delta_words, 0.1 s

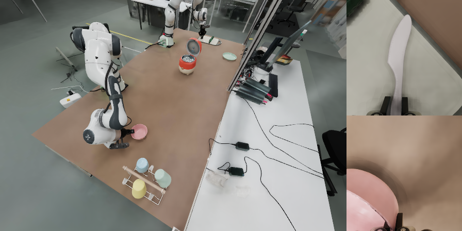R -255 828 432, 30 82 50, -94 33 2, 8. L 493 848 2093, 11 97 -24, -91 0 -42, 16. Camera 871, 5 81 58, 100 -6 0

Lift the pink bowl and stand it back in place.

R tipaway 0 close 8 L up 2 tipaway 0 close 16
